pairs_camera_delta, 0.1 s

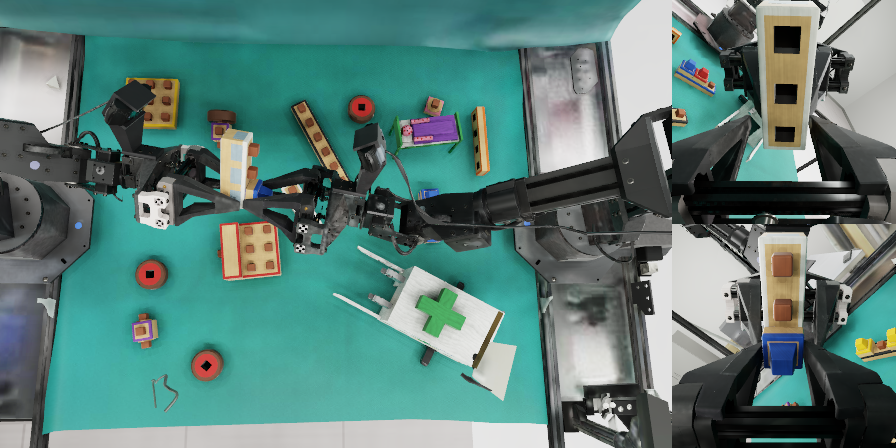R -102 -35 598, -98 -17 -2, 8 -55 83, 30. L -136 -41 603, 98 17 4, -6 54 -84, 47. Camera 826, 5 -18 -98

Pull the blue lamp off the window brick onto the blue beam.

R: position x=+0 y=+0 z=+0 rotation rx=+0.0 ry=-0.1 rz=-0.1 grip=-30 | L: position x=+3 y=-1 z=-6 rotation rx=+0.7 ry=+0.9 rz=+0.0 grip=-4
